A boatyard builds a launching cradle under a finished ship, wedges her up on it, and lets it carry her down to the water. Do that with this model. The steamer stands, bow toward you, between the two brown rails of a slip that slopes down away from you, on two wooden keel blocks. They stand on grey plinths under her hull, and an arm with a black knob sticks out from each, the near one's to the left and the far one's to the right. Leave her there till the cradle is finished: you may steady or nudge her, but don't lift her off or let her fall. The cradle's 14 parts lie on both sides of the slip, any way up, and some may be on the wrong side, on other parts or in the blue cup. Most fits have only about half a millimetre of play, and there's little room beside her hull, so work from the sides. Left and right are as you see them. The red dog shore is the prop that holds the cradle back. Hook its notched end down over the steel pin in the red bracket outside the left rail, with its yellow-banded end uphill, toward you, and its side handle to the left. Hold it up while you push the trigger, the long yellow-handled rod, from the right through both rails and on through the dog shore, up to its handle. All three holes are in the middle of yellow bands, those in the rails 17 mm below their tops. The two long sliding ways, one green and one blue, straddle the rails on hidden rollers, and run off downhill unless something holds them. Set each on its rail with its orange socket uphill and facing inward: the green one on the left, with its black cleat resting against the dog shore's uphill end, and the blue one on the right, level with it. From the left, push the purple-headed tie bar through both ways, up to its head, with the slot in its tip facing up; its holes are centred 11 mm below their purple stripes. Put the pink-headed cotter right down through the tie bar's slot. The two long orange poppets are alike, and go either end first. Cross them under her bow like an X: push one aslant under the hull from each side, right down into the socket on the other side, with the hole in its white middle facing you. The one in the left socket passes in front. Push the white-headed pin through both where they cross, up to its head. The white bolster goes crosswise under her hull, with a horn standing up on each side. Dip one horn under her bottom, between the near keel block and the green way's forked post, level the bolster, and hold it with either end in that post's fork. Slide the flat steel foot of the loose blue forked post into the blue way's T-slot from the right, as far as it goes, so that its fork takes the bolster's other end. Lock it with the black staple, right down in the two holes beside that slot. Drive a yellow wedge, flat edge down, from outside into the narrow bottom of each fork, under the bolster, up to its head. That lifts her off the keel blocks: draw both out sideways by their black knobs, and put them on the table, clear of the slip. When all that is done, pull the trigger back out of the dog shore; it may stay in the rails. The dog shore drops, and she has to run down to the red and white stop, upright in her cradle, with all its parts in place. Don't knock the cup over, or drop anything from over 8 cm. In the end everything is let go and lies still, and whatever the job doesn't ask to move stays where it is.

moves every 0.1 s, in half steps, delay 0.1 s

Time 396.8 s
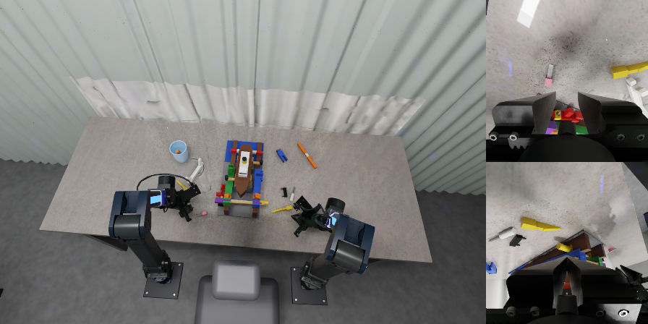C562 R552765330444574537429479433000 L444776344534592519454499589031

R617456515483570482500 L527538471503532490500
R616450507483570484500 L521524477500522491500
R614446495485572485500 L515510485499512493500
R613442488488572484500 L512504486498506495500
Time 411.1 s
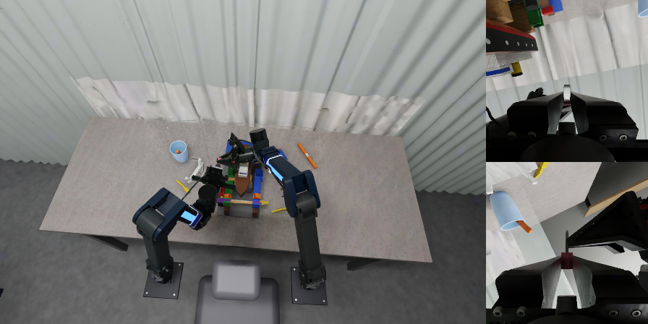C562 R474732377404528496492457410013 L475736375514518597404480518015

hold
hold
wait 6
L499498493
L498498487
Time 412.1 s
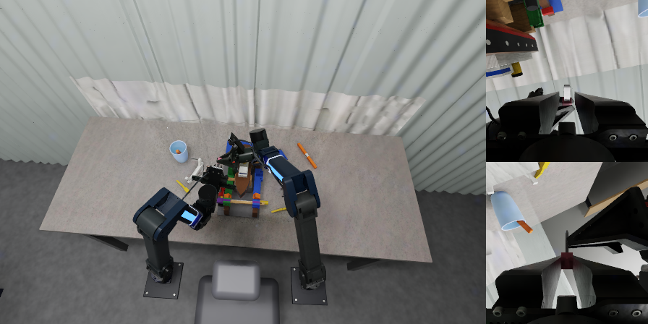C562 R474732377404528496492457410013 L475736374514518597404480518022

L496494473
L493490462
L493488458
L492488460
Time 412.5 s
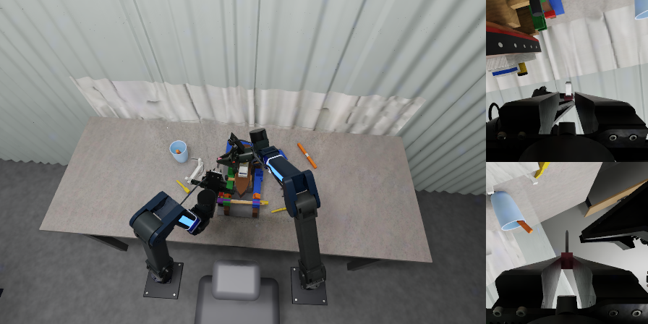C562 R474732377404528496492457410013 L475736370515518597404480519022

L493490471
L493492483
L495496493
L497498496
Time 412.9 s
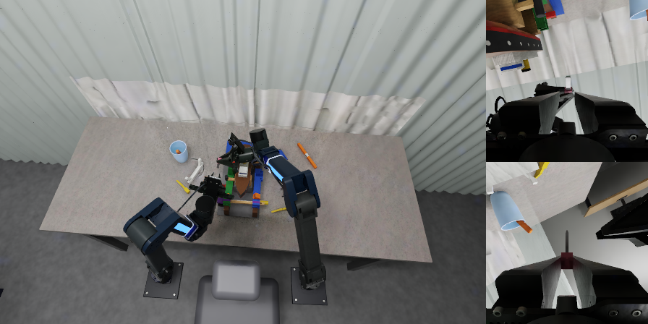C562 R474732377404528495492457410013 L474734364515518597404480519022

hold
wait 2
R510502494500502500490
R519502490501502498490
R545500474504506493490 L497496505497498501500
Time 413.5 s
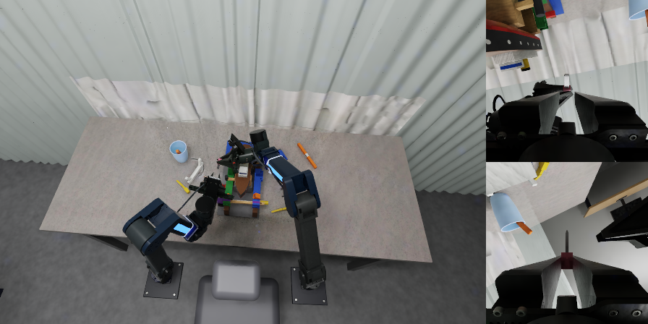C562 R475733376404528495492456410013 L474734364515517597404480518022

R570496462507508490490 L495492509
R585502448508508486490 L488480518493496505500
R587512440508508484490 L482472525487496507500
R581520430507506483490 L471464525483496507500
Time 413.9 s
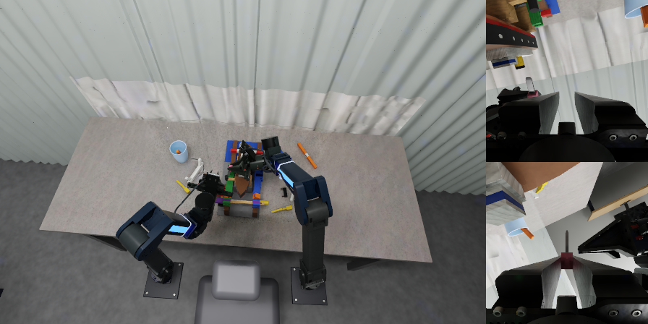C562 R487733367406533499486458410013 L472730366512519597403479516022

R578522426507506483490 L462470520480496508500
R572540441513500484490 L441484516473494508500
R570556458517496484490 L428496512467492507500
R570576476525490484490 L417506499460490506500
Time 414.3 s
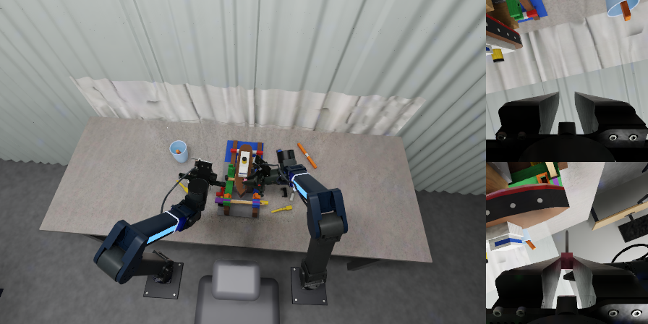C562 R501738355409541502481464409013 L463723371506531595403478514022

R568586482529486484490 L409508488458488502500
R564586482530482486490 L408506469458488498500
R559580479526482489490 L411502455458486494500
R540564480522484493490 L417498438457484491500
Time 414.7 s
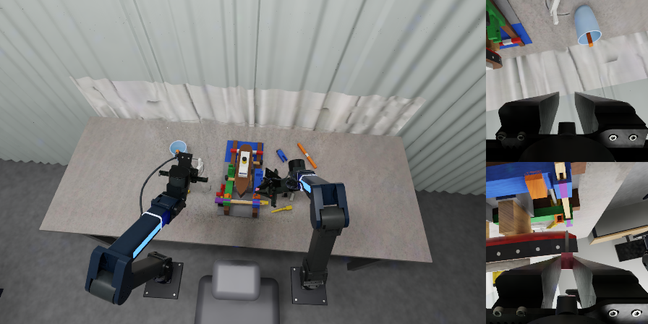C562 R514753352412547502487480403013 L445722368496552585402480508022

R526556480516488495490 L422496425459484487500
R510538485509492496490 L433494412461484484500
R502526492505496496490 L444492405462482482500
R499512497 L463492412468484483500
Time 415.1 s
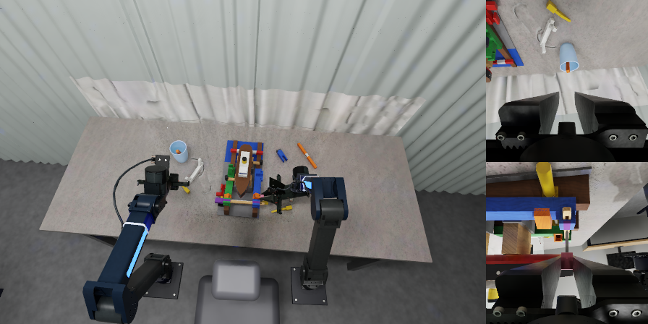C562 R518762349413548500493488401013 L430719355491571570401488499022

R500506496 L475494419474486484500
R501504494 L487496443482492486500
R501504494 L495496463490496490500
R503502495 L501496485496500495500
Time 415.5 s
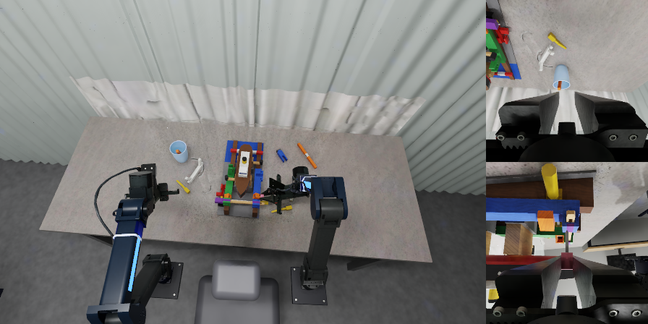C562 R518762350413549501493491401013 L424718342492581558400496492022

R503502495 L503496495
R500502496 L502494501
L504496502
L504496502
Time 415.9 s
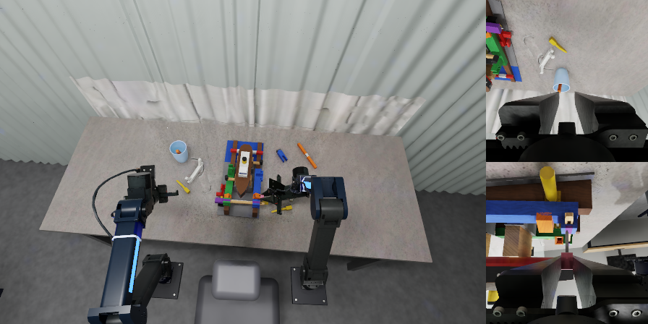C562 R518763349413549501493490401013 L424718341493582557400497491022

L502496501
L502496501
hold
hold
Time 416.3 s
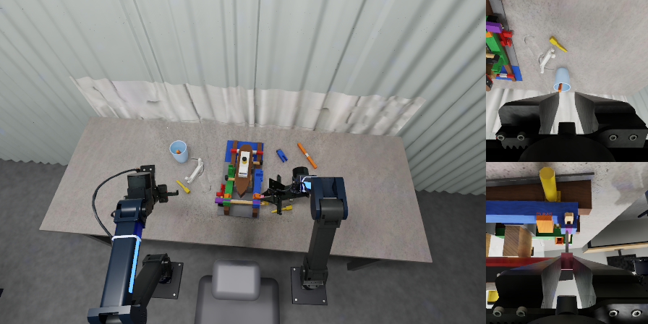C562 R518763349413550501493490401013 L425718341493582557400497492022

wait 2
R501508498
R502518496
R496516498
R491512500
R494504503
R496504503
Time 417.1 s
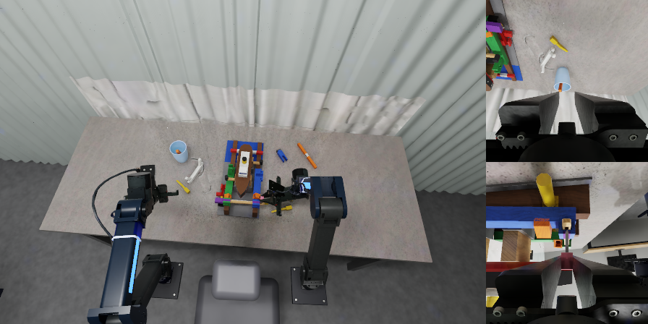C562 R518765348413550501493490401013 L425718341493582557400497492022

hold
hold
R500508500
R500514500
R498518499
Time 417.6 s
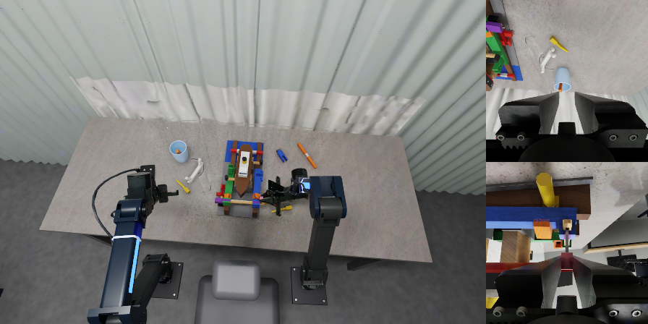C562 R518766348413550501493489401013 L425718341493582557400497492022

R498518499
R500512500
R501516498
R501520498
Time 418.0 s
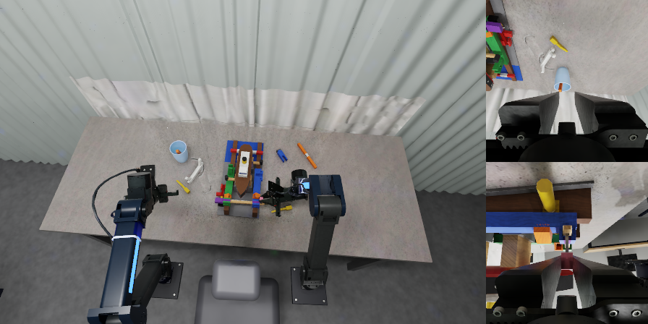C562 R517767349413549501493489401013 L425718341493582557400497492022

R501520498
R501518498
R501508498
hold
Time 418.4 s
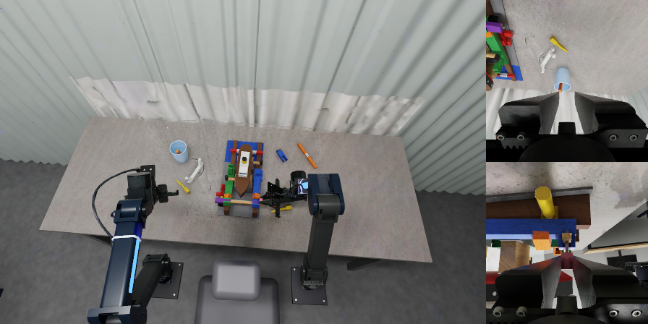C562 R517770348413550501493489401013 L425718341493582557400497492022

hold
hold
hold
R500508500
R500514500
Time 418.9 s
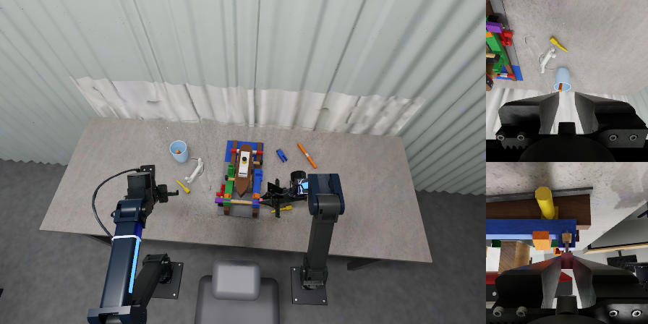C562 R517770348413550501493489401013 L425718341493582557400497492022

R499512497
R499512497
R500514500
R500512500
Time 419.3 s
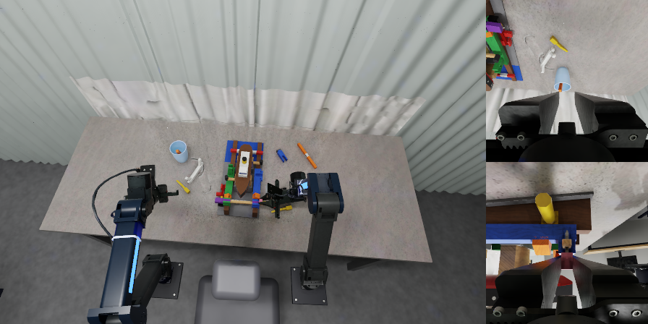C562 R517771348413549501493489401013 L425718341493582557400497492022

R501512498
R503512499
R503512499
R501512498
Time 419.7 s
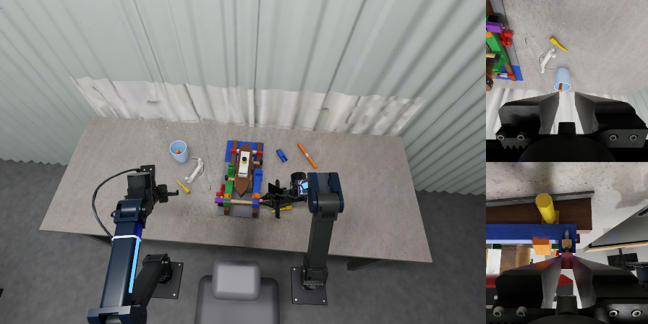C562 R517771348412548501492489401013 L425718341493582557400497492022

R501512498
R501510498
R501510498
R501510498
R501510498
R501510498
R501510498
R501510498
R501510498
R500504500499500497514
R500498500499500502513
R500498500499500502511
R500496500
R500496500
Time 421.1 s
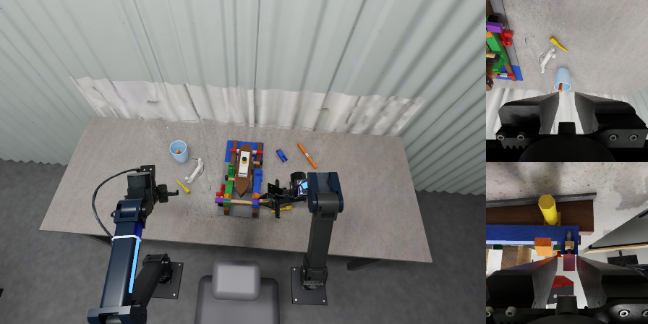C562 R517772348413548502493490401025 L425718341493582557400497492022

R501496498
R499496497
R499496497
R499496497
R498496499
R498496499
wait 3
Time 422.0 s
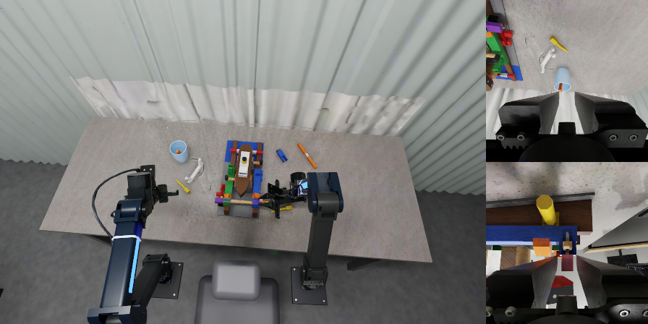C562 R517772348412548501493489401025 L425718341493582557400497492022

hold
hold
hold
R504492502 L498500512500498500514
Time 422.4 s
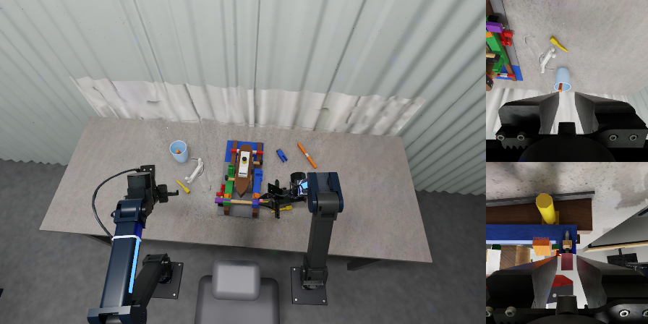C562 R517772348412548501493489401025 L425718341493582557400497492022

R508486502 L498498524498498499514
R519470503 L496498559499494497508
R529458504501502498500 L494502588499490497500
R551456511498512492500 L495510611501488498500
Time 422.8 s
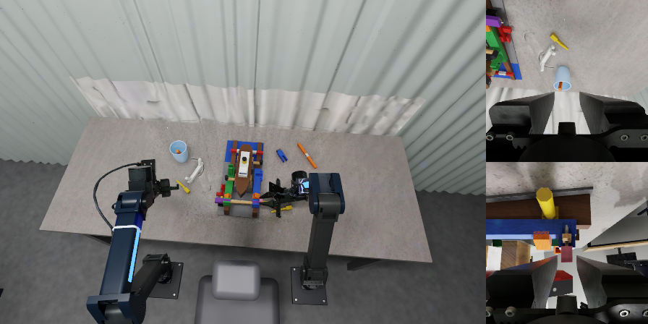C562 R519768348412548501493489401025 L425718348494583556400499490035

R564460516491522486500 L494518617501488498500
R588464522485536476500 L495530620501488498500
R603466523478546473500 L496540618500488500500
R613468517477554472500 L499552613500488500500
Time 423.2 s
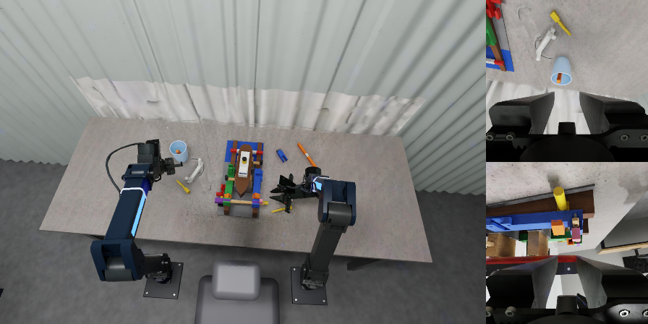C562 R531759352417555513476486404025 L424723369492584553401500485035

R615470509474558472500 L500558606500488500500
R617466501476562473500 L500568598500488500500
R618466495476564476500 L500574593500488500500
R617464485478566477500 L502574581500488500500
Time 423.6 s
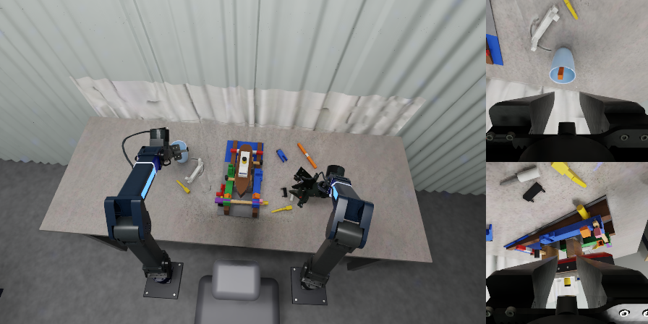C562 R552752354435569532441481421025 L425735389489585552402501479035

R616464478479566480500 L504572570500490500500
R614462468483568482500 L503562554500492500500
R614462461483570482500 L500554543500492500500
R607460453484572483500 L498536526500494500500
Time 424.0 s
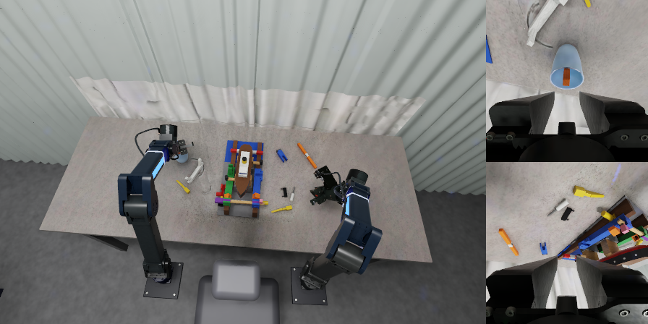C562 R572744349460580545413482454025 L426748400488586550403501474035

R605458447488574484500 L498524517
R600458435490576485500 L496514507
R598456430491576486500 L495510504
R589456423494578486500 L497508501
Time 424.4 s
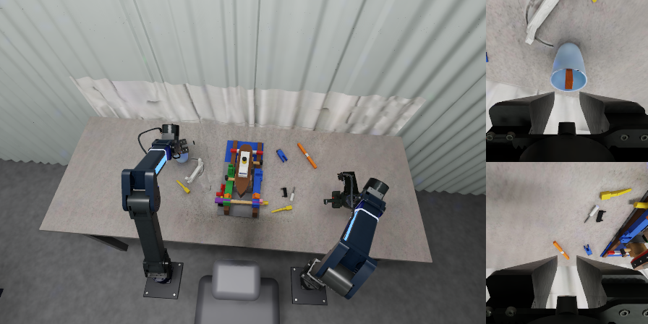C562 R590736339489586551401488499025 L426751403488585551404502473035

R585454416494578486500 L497508501
R577452410497580485500 L496510500
R573452405500580484500 L496510500
R560454405504578484500 L496508498
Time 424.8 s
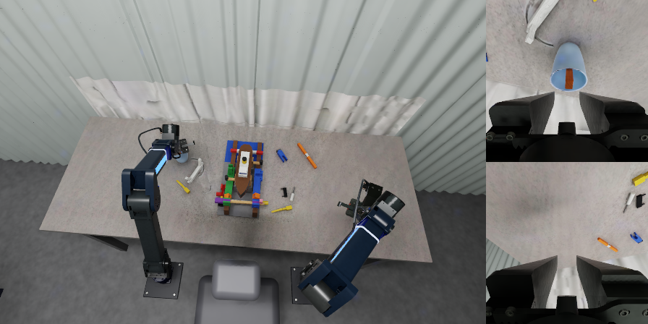C562 R604728324520586546411496545025 L426751403487585551404502473035

R551458405503574486500 L498504499
R541462415505564487500
R533464425505556487500
R524474447504540488500
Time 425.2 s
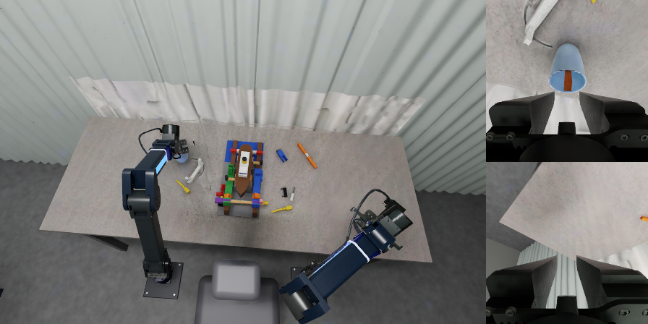C562 R611721309543583536436499577025 L426752403487586550404501472035

R516482466500528491500
R512488482499516493500
R511488488499508493500
R511488492499504493500
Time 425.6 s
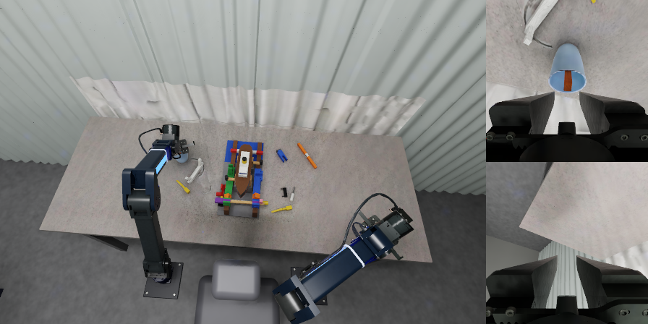C562 R612719304549582531447500585025 L426752403487586550404501472035

R510490494499504493500
R509490496499504493500
R511490497499504493500
R511492497499502493500
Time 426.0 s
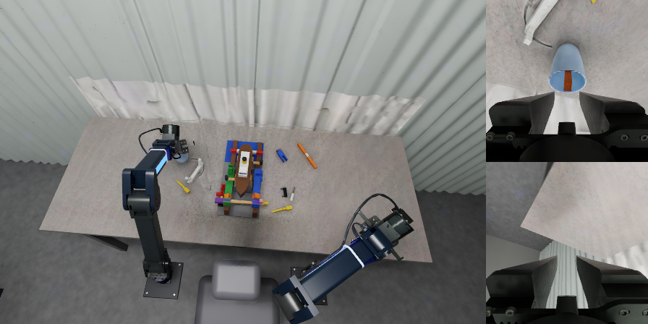C562 R613719303550581530448500585025 L426752403487586550404501472035

R507494499
R503496499
hold
hold
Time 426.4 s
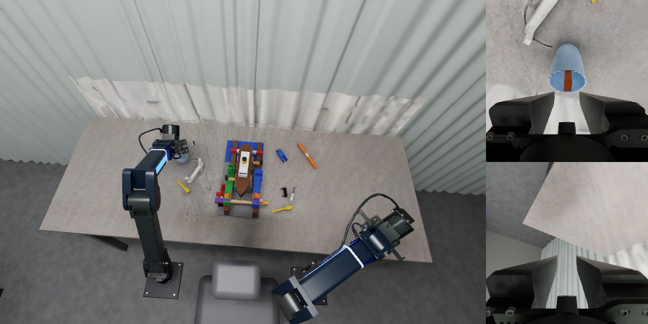C562 R614718303552580530449502586025 L426752403487586550404501472035

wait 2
L499508502
L498514504
L498530508
L496540512
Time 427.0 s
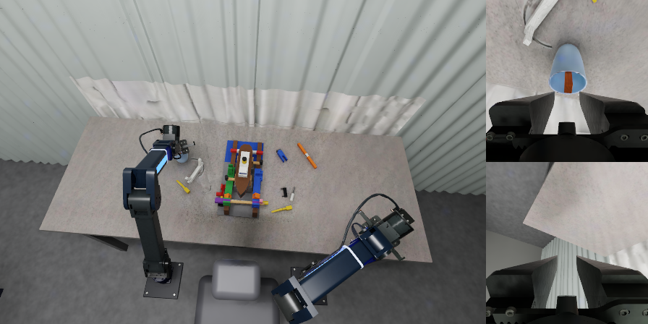C562 R614718303552580530449502586025 L426754404487585550404501472035

L494540511
L495532509
L496518507
L495512504
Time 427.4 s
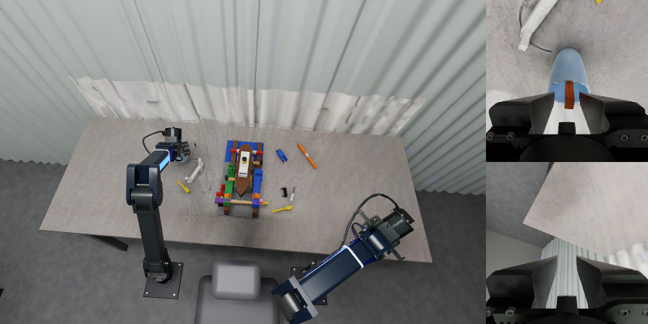C562 R614718303552580530449502586025 L426760406486586550404501472035

L496504503
hold
L498500499500500500464
L498500499500500500464
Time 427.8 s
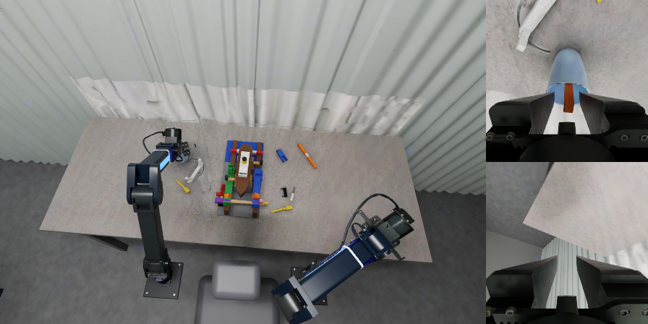C562 R614718303552580530449502586025 L425761406486585550404501472029

L498500499500500500478
L499502497500500500489
L498500499500500500489
L500500500500500500489
